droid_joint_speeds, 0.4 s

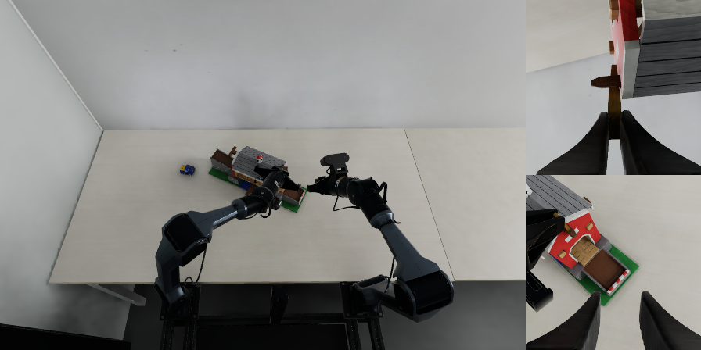R joints 18 71 -56 10 41 1, 317 -175 244, 60 26 -76, 24 -96 -14, 30. L joints -51 108 -72 87 22 84, 400 -54 188, 79 -37 -50, 46 88 8, 9. Camera -170 17 1070, 53 0 -85, -1 -100 -1

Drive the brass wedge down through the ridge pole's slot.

[0.00, 0.00, 0.00, 0.00, 0.00, 0.00, 0.70, 0.00, 0.01, 0.03, 0.12, 0.00, -0.12, 1.00]
